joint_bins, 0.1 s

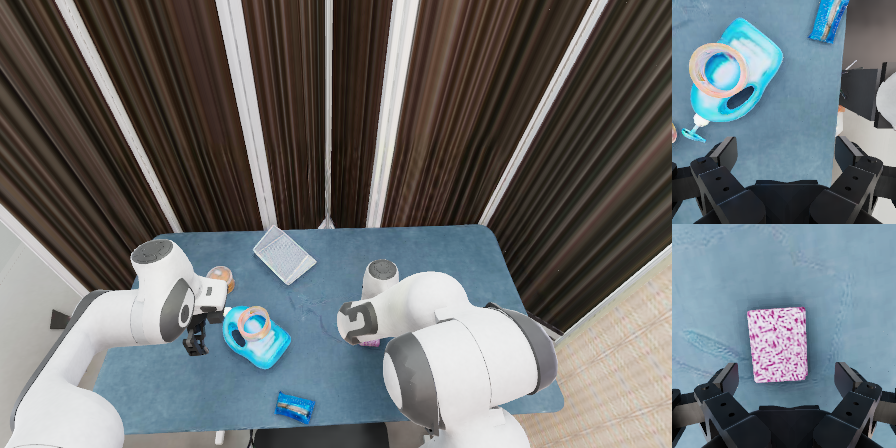R joints 15 5 -6 -152 1 158 -26, 422 -180 78, 2 0 -100, -17 -99 0, 85. L joints 1 -40 0 -155 0 112 45, 318 255 298, -4 -1 -100, -100 -2 4, 85. Camera -42 -60 1115, 65 -1 -76, -4 -100 -1

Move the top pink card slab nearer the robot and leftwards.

128 131 129 129 128 131 128 255 128 128 128 128 128 128 128 255
